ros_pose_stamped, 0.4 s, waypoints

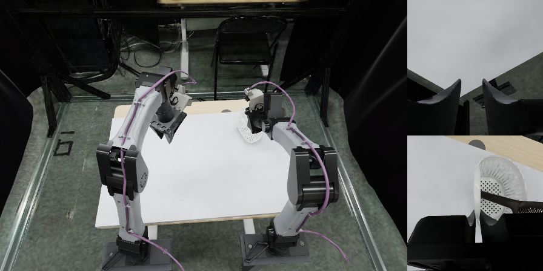R 440 -195 122, 71 27 -65, 38 -92 3, 6. L 339 127 204, 8 -14 -99, -60 -80 6, 35. Camera -151 28 923, 56 -4 -83, -6 -100 1
right_pose: {position: {x: 0.4399, y: -0.1953, z: 0.1223}, orientation: {x: -0.891, y: -0.183, z: -0.411, w: 0.067}}
right_gripper: {position: 0.0061}
left_pose: {position: {x: 0.3387, y: 0.1269, z: 0.2044}, orientation: {x: 0.946, y: -0.315, z: 0.061, w: 0.052}}
left_gripper: {position: 0.0347}

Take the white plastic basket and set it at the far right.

right_pose: {position: {x: 0.4419, y: -0.2047, z: 0.1125}, orientation: {x: -0.898, y: -0.161, z: -0.407, w: 0.053}}
right_gripper: {position: 0.0000}
left_pose: {position: {x: 0.3389, y: 0.1277, z: 0.2045}, orientation: {x: 0.947, y: -0.310, z: 0.064, w: 0.050}}
left_gripper: {position: 0.0344}
